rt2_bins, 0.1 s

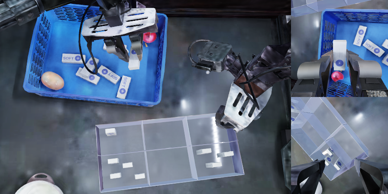R 108 -188 169, -20 19 -96, 78 -57 -27, 47. L 244 -2 134, -26 -31 -92, -1 95 -32, 19. Camera 1 0 729, 24 -4 -97, -1 -100 4

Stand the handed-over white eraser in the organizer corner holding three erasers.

0 147 130 134 130 143 100 57 129 120 132 105 117 100 255
